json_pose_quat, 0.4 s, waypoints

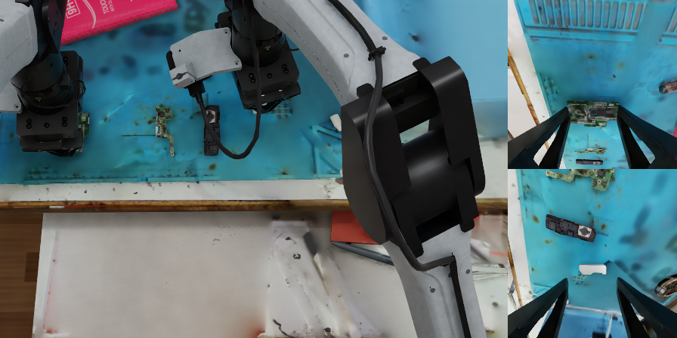R 411 -25 46, -2 -1 -100, 96 29 -2, 67. L 366 207 19, -2 0 -100, 100 6 -2, 66. Camera -3 13 858, 35 -4 -94, -2 -100 3
{"right": {"position": [0.411, -0.025, 0.046], "rotation": [0.005, -0.595, -0.803, 0.007], "gripper": 0.067}, "left": {"position": [0.366, 0.207, 0.019], "rotation": [0.006, -0.685, -0.728, 0.007], "gripper": 0.066}}

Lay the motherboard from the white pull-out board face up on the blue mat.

{"right": {"position": [0.411, -0.026, 0.045], "rotation": [0.003, -0.595, -0.804, 0.006]}, "left": {"rotation": [0.007, -0.685, -0.728, 0.007], "gripper": 0.059}}
